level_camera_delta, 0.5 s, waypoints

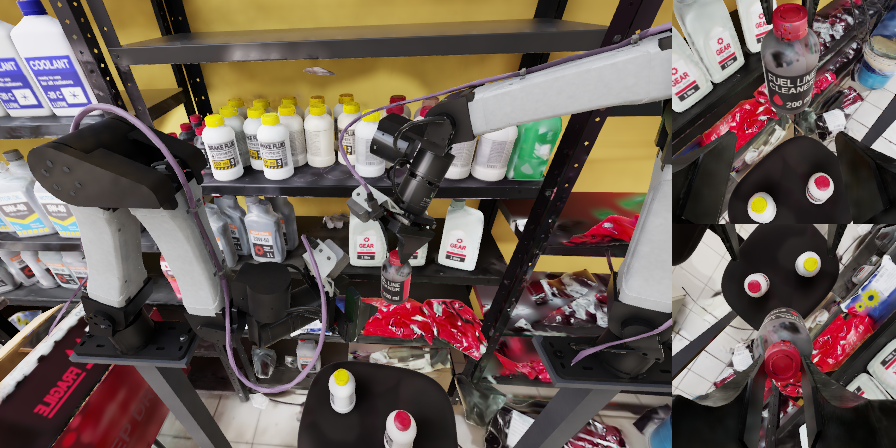R 97 383 421, -43 86 -27, -54 0 84, 28. L 21 435 374, 81 11 58, 58 2 -81, 81. Camera 375, -2 59 80, 100 4 0

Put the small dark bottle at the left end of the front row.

R490477492496494505472 L519503503501500498499
